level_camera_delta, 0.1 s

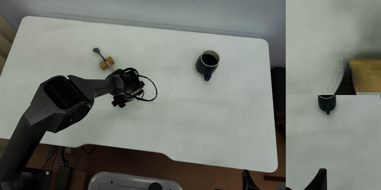R 283 505 -22, 11 65 75, 99 -1 -14, 100. L -64 831 281, -12 98 13, 78 2 62, 58. Camera 848, 0 94 33, 100 0 0

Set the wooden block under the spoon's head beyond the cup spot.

L500497499500500500460
